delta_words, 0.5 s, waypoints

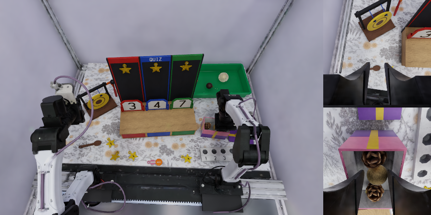R 308 920 425, 28 96 -4, -12 0 -99, 44. L -344 696 387, -9 58 81, 99 1 10, 28. Camera 999, 0 86 51, 100 -1 0

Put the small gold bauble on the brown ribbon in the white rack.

R up 19 near 1 close 16 L right 0 tipaway 0 open 1
